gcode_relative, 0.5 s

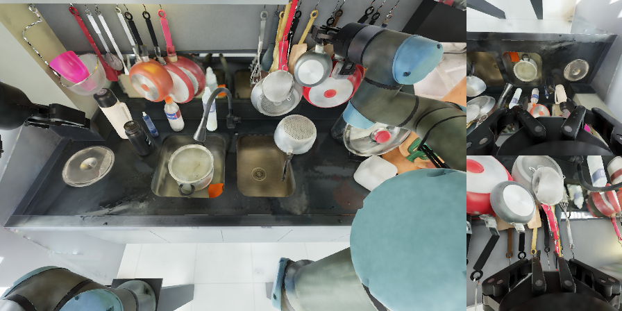R 700 -269 504, 94 27 -21, -25 96 12, 31. L 376 371 437, 50 0 -87, -1 100 0, 87. Camera 79 0 758, 55 -2 -83, -1 -100 2

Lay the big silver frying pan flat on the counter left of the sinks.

T1 G91 G1 X15.8 Y4.3 Z-3.3 A1.0 B-0.8 C0.6 S32.0
